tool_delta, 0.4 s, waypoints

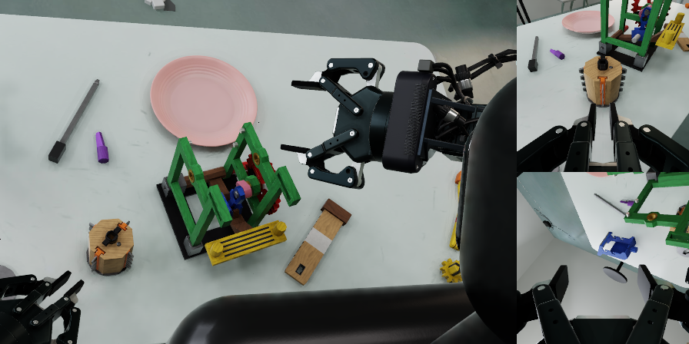R 188 531 370, -66 63 40, -4 51 -86, 72. L -47 780 219, 47 50 72, 84 0 -55, 19. Camera 857, 23 85 47, 96 -27 0

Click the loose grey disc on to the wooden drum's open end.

R500500500500500500501 L494505501488492518568
